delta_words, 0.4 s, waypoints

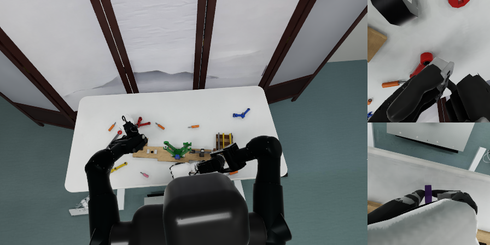R -24 1095 273, -4 99 10, -95 0 -31, 9, tips -18 144 183, -14 174 188, -25 143 149, -46 148 144, -68 151 138. L -282 1090 573, 38 83 42, -66 -8 74, 33, tips 44 116 189, 44 187 194, 49 130 149, 69 135 140, 89 138 130. Camera 1143, 0 88 47, 100 0 0

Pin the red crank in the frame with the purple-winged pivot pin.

R close 9t500500500m500500500 L right 9 down 7 away 3 ccw 3 tipright 1 open 6t500501500i500499500
